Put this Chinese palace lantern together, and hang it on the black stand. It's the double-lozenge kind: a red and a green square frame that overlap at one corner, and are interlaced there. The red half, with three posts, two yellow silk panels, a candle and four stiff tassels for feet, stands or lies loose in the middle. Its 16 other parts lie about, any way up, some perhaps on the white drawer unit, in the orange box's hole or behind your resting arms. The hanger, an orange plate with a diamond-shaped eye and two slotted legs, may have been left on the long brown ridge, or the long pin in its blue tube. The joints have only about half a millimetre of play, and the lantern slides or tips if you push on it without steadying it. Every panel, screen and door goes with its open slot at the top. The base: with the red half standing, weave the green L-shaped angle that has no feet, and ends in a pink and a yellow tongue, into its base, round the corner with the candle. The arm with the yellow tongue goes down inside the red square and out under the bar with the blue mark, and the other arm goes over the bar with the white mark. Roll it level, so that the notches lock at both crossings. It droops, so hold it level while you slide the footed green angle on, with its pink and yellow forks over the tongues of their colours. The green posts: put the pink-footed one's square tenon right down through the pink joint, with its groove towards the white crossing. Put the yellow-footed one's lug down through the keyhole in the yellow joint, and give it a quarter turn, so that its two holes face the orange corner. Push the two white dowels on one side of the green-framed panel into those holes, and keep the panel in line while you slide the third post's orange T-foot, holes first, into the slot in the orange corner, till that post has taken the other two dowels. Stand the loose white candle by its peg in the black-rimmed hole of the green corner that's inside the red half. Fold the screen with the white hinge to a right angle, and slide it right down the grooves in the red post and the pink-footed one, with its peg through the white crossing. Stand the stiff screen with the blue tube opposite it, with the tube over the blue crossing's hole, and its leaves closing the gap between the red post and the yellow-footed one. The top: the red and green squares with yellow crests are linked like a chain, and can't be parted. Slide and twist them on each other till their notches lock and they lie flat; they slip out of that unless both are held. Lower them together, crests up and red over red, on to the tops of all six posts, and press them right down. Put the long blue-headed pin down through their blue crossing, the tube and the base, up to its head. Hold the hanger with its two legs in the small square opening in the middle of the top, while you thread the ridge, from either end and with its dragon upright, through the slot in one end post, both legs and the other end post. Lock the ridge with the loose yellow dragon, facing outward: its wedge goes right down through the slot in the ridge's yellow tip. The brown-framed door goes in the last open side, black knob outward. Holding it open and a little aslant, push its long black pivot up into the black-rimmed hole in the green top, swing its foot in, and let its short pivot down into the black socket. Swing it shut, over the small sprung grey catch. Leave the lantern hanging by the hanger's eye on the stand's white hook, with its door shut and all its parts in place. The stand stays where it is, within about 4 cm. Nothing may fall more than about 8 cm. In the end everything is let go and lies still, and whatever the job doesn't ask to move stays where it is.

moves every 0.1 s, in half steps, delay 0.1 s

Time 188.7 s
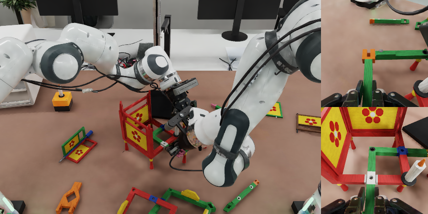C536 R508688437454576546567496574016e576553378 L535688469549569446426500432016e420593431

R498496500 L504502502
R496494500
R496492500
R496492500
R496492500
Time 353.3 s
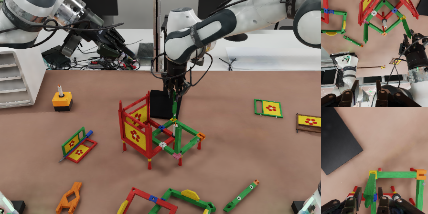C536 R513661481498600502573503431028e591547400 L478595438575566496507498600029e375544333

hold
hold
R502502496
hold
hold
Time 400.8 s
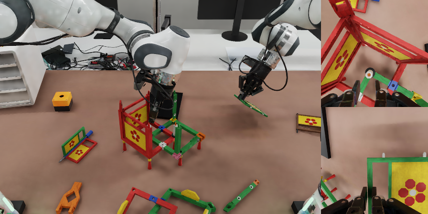C536 R588679506450581470585553501008e622553429 L493666455474596504522502597026e407553407

R424454446498488536492
R424454446498488536492
R422454448498490536492
R424454450498490536492
R424454450498490536492
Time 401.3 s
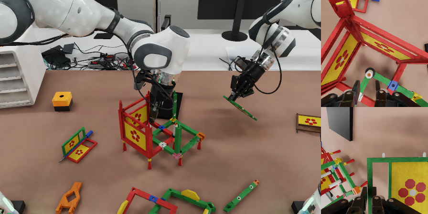C536 R574673494440570461574567505008e622552427 L493666455474596504522502597026e407553407

R422454450498490538492
R424454452498492538492
R422454452496492538492
R422454452496490538492
R424456454496490538492
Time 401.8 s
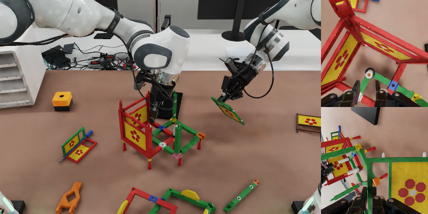C536 R560667483433556452561579506008e621551426 L493666455474596504522502597026e407553407

R422458456496490540492
R420460458496490542492
R428468466496492540492
R428472470494492542492
R432478476494492542492
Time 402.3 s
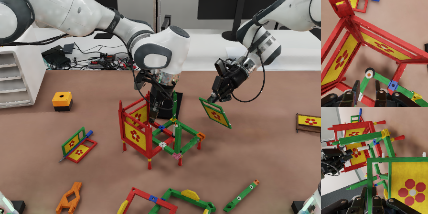C536 R547660472430541442545589507008e619552426 L493666455474596504522502597026e407553407

R438480484494492540492
R442482494494494538492
R448482506494494536492
R456484516496498534492
R460486520496498532492
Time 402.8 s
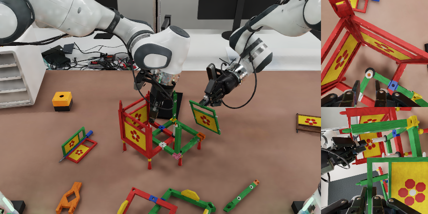C536 R538657463430525434530595505008e617556430 L493666455474596504522502597026e407553407

R464488522496498532492
R468488524496500530492
R468490526496500532492
R468490526496498534492
R472490528496500530492
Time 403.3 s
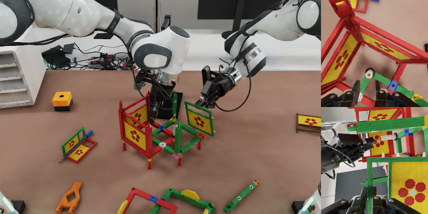C536 R534657461431515429519598503008e616561435 L493666455474596504522502597026e407553407

R474492532496500532492
R476494534494498534492
R478494532496500530492
R480494530498502524492
R482494528500504520492
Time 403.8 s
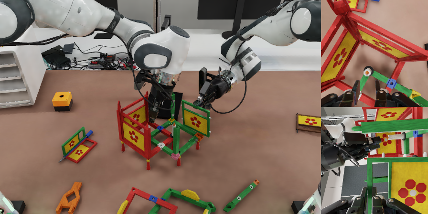C536 R532657462434506425508600500008e616567440 L493666455474596504522502597026e407553407

R486490524500506516492e516524518
R486490524502506514492
R488490522502506514492
R490496522502506512492
R494502518500506508492
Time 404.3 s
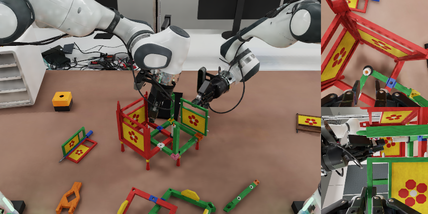C536 R531656463433502425503600500008e617570442 L493666455474596504522502597026e407553407

R494504512
R496502506
hold
hold
R500496498
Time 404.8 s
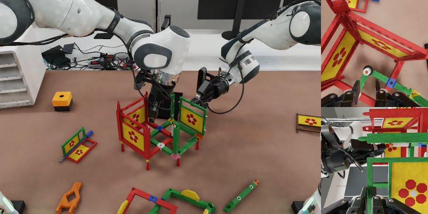C536 R530656465432499427500600500008e618572444 L493666455474596504522502597026e407553407

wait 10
R502502496
R502502496
R502502496
R502502496
hold
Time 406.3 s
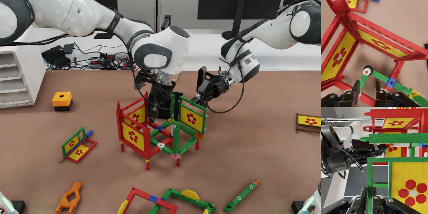C536 R530656465432500427500600500008e618572443 L493666455474596504522502597026e407553407

hold
hold
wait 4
R492504500
R486504500500498500492
R480504500
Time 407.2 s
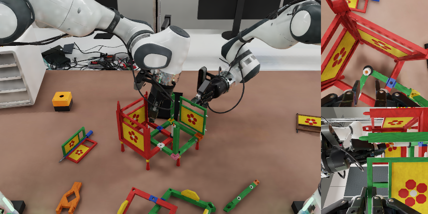C536 R530656465431500427501600500008e618571443 L493666455474596504522502597026e407553407

R476506500
R480504504
R478504506
R478504510500498502492
R480502512
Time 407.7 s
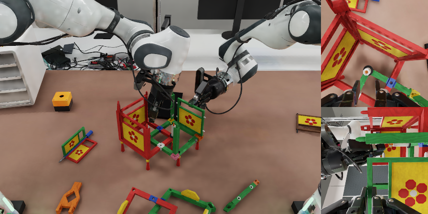C536 R528656464432501427502600500008e616571443 L493666455474596504522502597026e407553407

R484502512
R486502514
R488502514
R488502514
R488502514
R490502512
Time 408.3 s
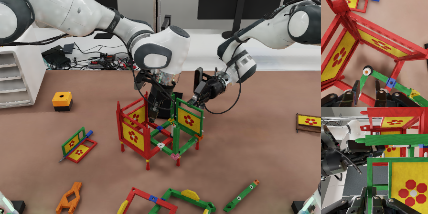C536 R527656464433502426502600501008e616571443 L493666455474596504522502597026e407553407

R492504510
R496506506
R498504502
hold
hold
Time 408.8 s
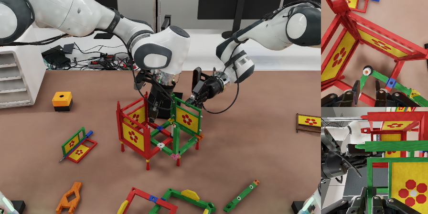C536 R525657465433501426501600500008e615573444 L493666455474596504522502597026e407553407

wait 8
R502500498
R504498498
R504498500498500502492
hold
R504498500
R504498502496498502492
R502498504
R502498506
R500498508
